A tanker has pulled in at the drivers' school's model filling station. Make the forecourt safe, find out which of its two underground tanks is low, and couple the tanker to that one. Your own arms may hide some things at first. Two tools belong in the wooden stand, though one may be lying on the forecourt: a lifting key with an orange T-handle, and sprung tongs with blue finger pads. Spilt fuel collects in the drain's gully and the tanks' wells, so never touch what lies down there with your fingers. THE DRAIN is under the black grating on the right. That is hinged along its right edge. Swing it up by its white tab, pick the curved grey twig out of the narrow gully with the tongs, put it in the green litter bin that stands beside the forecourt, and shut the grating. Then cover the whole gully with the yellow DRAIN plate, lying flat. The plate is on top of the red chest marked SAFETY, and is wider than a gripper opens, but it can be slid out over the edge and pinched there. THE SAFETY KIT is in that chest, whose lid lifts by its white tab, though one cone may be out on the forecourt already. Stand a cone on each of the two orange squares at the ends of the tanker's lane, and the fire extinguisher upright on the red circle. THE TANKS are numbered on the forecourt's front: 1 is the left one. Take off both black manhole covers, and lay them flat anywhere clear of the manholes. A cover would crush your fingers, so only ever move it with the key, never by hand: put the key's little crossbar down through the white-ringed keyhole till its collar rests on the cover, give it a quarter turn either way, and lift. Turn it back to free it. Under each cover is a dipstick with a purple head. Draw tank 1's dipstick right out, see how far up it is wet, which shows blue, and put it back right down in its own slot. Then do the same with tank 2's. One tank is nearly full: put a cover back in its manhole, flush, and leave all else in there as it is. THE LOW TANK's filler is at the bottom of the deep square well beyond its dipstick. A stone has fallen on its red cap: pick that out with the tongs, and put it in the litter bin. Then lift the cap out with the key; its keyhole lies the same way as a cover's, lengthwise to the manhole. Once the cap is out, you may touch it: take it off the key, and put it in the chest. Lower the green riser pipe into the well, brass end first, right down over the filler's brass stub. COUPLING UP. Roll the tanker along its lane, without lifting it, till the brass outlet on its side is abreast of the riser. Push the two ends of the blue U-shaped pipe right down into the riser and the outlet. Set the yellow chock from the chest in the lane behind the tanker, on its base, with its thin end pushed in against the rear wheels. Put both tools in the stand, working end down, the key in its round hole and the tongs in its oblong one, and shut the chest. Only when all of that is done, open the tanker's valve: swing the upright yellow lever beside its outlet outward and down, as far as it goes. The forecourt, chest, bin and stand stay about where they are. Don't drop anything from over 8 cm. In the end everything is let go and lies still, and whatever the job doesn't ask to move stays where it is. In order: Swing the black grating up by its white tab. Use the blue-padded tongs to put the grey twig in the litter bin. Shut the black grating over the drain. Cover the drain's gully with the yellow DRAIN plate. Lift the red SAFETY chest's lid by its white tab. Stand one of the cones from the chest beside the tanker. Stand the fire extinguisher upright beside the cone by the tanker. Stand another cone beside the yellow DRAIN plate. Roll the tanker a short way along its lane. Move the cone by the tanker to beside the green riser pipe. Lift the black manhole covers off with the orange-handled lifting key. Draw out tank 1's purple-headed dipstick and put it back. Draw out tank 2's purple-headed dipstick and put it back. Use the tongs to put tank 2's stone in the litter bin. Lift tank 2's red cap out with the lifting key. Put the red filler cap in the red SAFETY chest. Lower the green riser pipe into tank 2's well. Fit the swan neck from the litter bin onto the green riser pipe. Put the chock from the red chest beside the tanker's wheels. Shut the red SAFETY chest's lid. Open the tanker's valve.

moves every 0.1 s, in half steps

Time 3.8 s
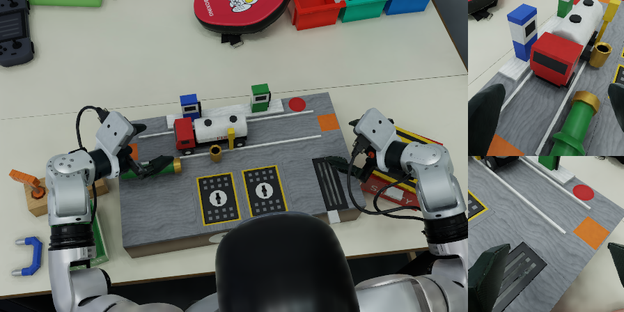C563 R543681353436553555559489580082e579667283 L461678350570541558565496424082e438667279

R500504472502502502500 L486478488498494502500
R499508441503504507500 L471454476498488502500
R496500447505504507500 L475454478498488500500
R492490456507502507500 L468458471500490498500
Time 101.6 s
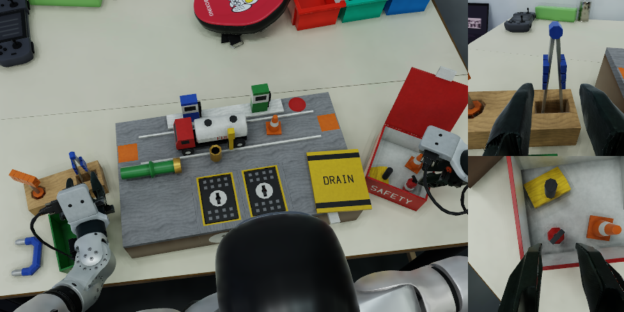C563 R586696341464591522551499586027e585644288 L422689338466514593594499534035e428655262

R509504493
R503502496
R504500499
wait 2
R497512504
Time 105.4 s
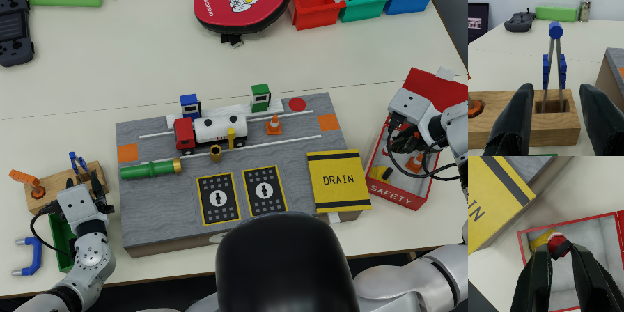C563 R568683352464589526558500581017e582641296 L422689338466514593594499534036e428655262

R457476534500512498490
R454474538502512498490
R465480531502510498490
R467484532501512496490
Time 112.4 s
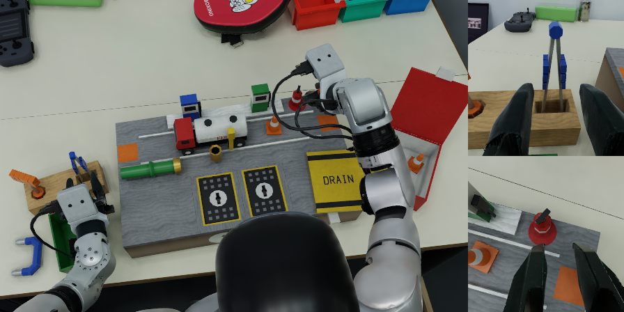C563 R535680378476575562590494542023e555656314 L422689338466514593594499534036e428655262

R568482494543524512506
R574488489541526512506
R550486493531518511500
R546490491529520510500
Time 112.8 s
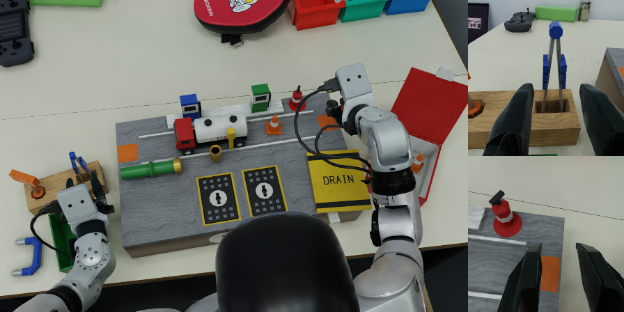C563 R545681376482561577596493528028e560668304 L422689338466514593594499534036e428655262

R553502486529526512500
R564514479529534512500
R567508482529538512500
R567504484525542510500
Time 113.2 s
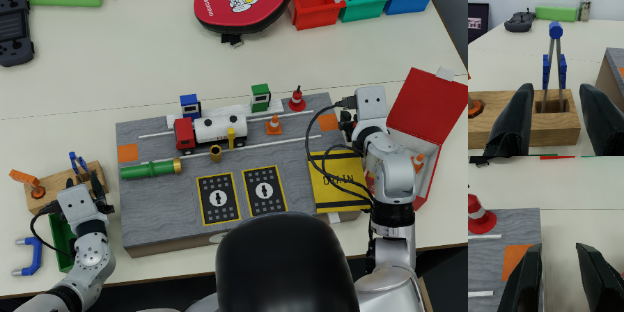C563 R552685372490550586599498513028e559677295 L422689338466514593594499534036e428655262

R565508481521544509500
R559510480517544509500e476530460
R559510480515546508500e475524464
R549512481513544510500
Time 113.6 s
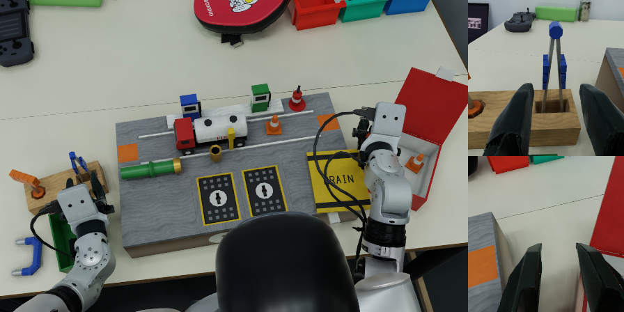C563 R564688369515540590598505482028e553683288 L422689338466514593594499534036e428655262

R537512481510542514500
R535514481504542511500
R541512480503544508500
R537512481499544508500
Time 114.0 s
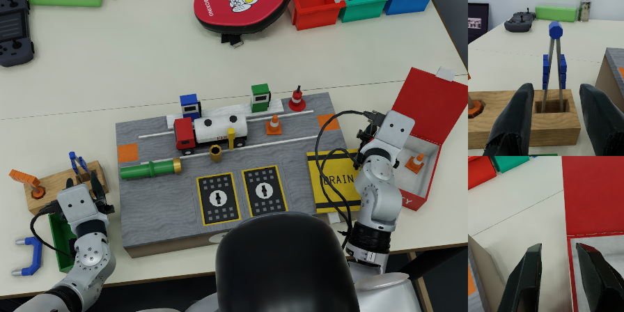C563 R570691366534540585589515457028e546685287 L422689338466514593594499534036e428655262

R535514481497546508500
R524510485495530503500e479498507 Le500500500
R514506490496514497500e500500498 Le500500500
R513504492496516499500
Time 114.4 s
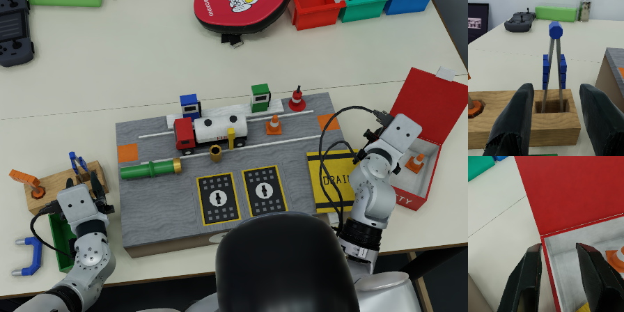C563 R575692364549543576579515440028e542684288 L422689338466514593594499534036e428655262

R503504496498512502500e498500502 Le500500500
R496506497499506504500e502500498 Le500500500
R503506496499514504500
R500504498499512504500e497498504 Le500500500
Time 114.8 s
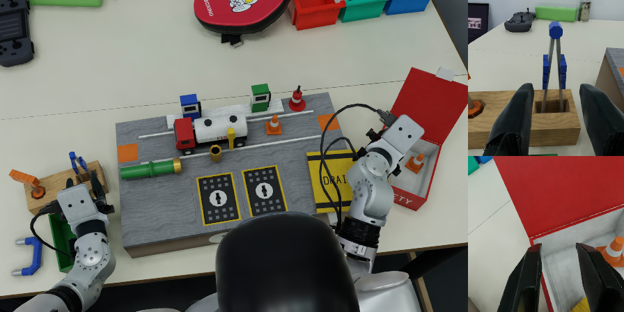C563 R577693363555545570572516433028e541684289 L422689338466514593594499534036e428655262

R498504500498506502500e504500501 Le500500500
R503504494495514503500
R498504498497510504500e501498506 Le500500500
R503510492493520507500
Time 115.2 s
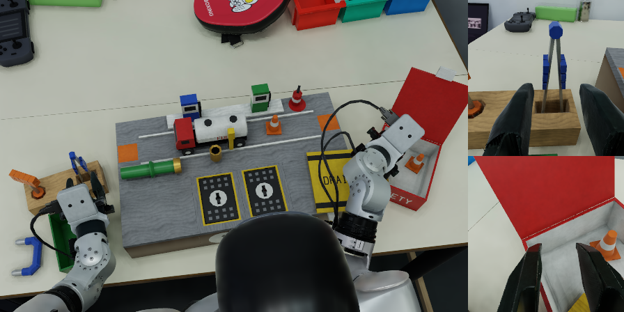C563 R578694362560547565567516427028e540683291 L422689338466514593594499534036e428655262

R512510490491528507500
R514516486488536510500
R519518481485540508500
R523518479483540506500
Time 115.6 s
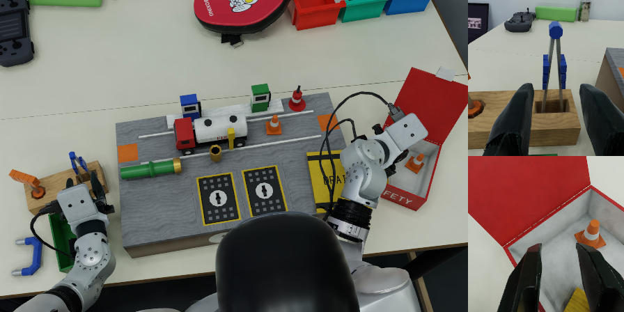C563 R581696359569556546546515413028e538680296 L422689338466514593594499534036e428655262

R518512485486526500500
R516510484486524500500
R516504486486522498500
R518502488488524498500
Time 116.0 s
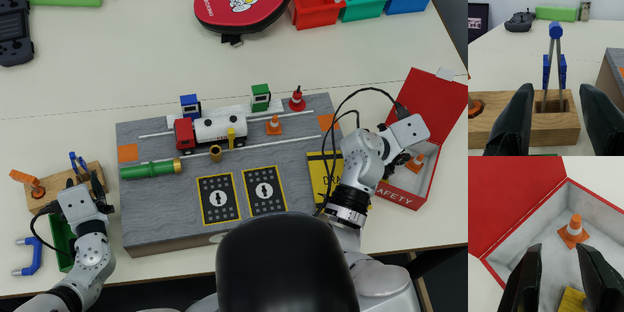C563 R583699357573562530532509406028e537677300 L422689338466514593594499534036e428655262

R513500492490514497500
R511498492490514497500
R513496492490516497500
R516498490488520496500
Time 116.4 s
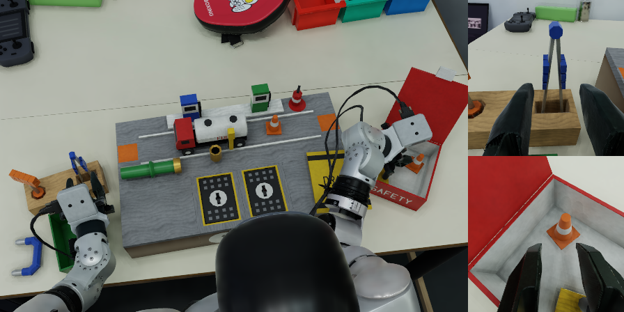C563 R584700356574565521523505403028e537675303 L422689338466514593594499534036e428655262

R516496490490518497500
R509496495493510495500
R506492499497504493500
R506488503499500492500
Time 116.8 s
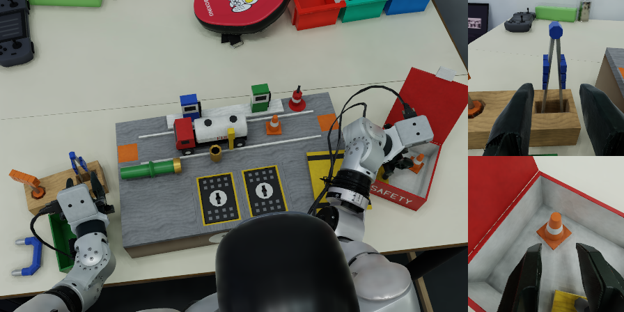C563 R585702354574567511515500401028e537673305 L422689338466514593594499534036e428655262

R507484505501498492500
R507484505501498492500
R505484505501498492500
R503486505501498494500
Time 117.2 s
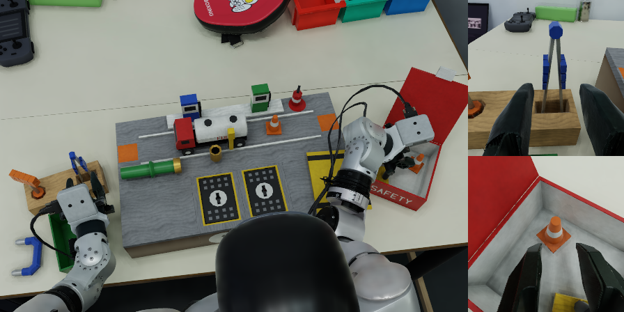C563 R586701354575565511515500401028e538673305 L422689338466514593594499534036e428655262

R502490502
R502496502
hold
hold
